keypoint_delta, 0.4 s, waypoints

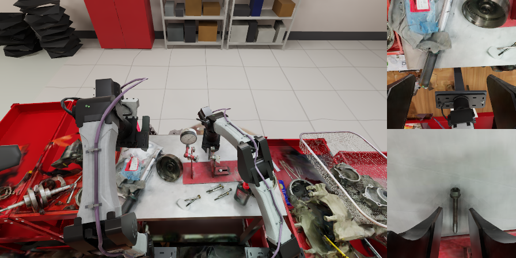R 85 810 558, 3 97 26, 99 1 -16, 31. L -203 519 370, 2 90 44, 100 -1 -2, 87. Camera 829, 0 76 65, 100 0 0

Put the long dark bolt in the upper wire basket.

R498512497502501498510499495 L500500500
